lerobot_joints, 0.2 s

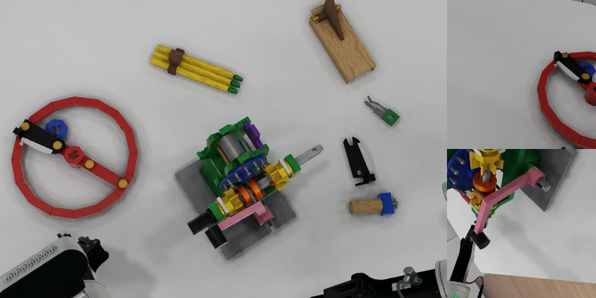R joints 29 71 -163 -85 -17 -40 169, 182 -62 130, -7 86 -50, -46 -47 -75, 30. L joints -18 -103 158 109 15 -96 -107, 295 255 66, 57 32 -76, 47 -88 -1, 15. Camera 165 64 935, 27 -3 -96, -11 -99 0
{"right_j1.pos": 29.5, "right_j2.pos": 70.9, "right_j3.pos": -163.0, "right_j4.pos": -85.4, "right_j5.pos": -17.3, "right_j6.pos": -40.2, "right_j7.pos": 168.5, "right_grip.pos": 51, "left_j1.pos": -17.9, "left_j2.pos": -102.9, "left_j3.pos": 157.8, "left_j4.pos": 109.0, "left_j5.pos": 15.1, "left_j6.pos": -96.5, "left_j7.pos": -106.8, "left_grip.pos": 26}

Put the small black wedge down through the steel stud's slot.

{"right_j1.pos": 29.5, "right_j2.pos": 70.9, "right_j3.pos": -163.0, "right_j4.pos": -85.4, "right_j5.pos": -17.3, "right_j6.pos": -40.2, "right_j7.pos": 168.5, "right_grip.pos": 50, "left_j1.pos": -18.2, "left_j2.pos": -102.5, "left_j3.pos": 157.5, "left_j4.pos": 107.4, "left_j5.pos": 14.6, "left_j6.pos": -94.5, "left_j7.pos": -107.0, "left_grip.pos": 24}
